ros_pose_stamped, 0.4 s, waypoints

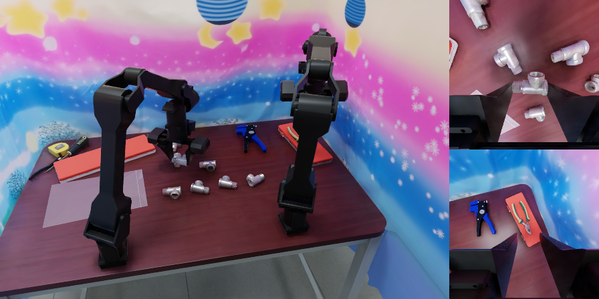R 278 -377 202, 42 -23 -88, -35 -93 7, 37. L 292 36 48, -2 1 -100, -54 -84 0, 50. Camera -549 80 676, 80 -18 -58, -22 -98 0
right_pose: {position: {x: 0.2779, y: -0.3772, z: 0.2015}, orientation: {x: 0.955, y: -0.166, z: 0.234, w: 0.080}}
right_gripper: {position: 0.0372}
left_pose: {position: {x: 0.2915, y: 0.0359, z: 0.0484}, orientation: {x: -0.959, y: 0.283, z: 0.013, w: 0.003}}
left_gripper: {position: 0.0498}

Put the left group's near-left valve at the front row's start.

right_pose: {position: {x: 0.2780, y: -0.3772, z: 0.2016}, orientation: {x: 0.955, y: -0.166, z: 0.234, w: 0.080}}
right_gripper: {position: 0.0384}
left_pose: {position: {x: 0.1576, y: 0.0431, z: 0.0541}, orientation: {x: -0.963, y: 0.268, z: 0.011, w: 0.003}}
left_gripper: {position: 0.0082}
